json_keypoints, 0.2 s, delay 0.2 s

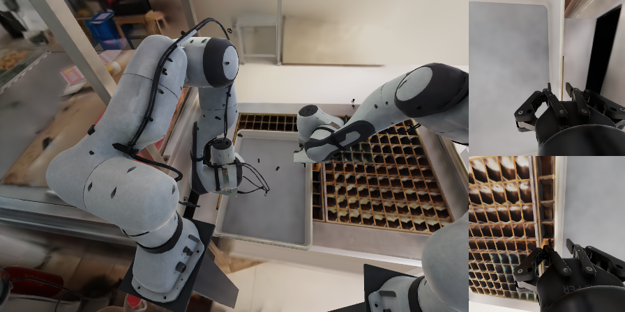R 545 -58 86, 1 -14 -99, -10 99 -14, 42. L 328 302 87, -1 14 -99, -9 99 14, 43. Camera -118 -8 1012, 55 28 -79, 29 -95 -13
{"right": {"points": [543.1, -41.1, 204.8, 547.6, -88.0, 90.2, 541.5, -27.2, 81.6]}, "left": {"points": [330.1, 285.2, 205.6, 325.5, 333.0, 91.2, 331.2, 271.3, 82.3]}}

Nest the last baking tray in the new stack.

{"right": {"points": [543.9, -44.7, 208.0, 548.5, -91.3, 93.3, 542.3, -30.2, 85.0]}, "left": {"points": [329.7, 287.6, 208.7, 324.8, 334.9, 94.2, 330.6, 273.5, 85.5]}}
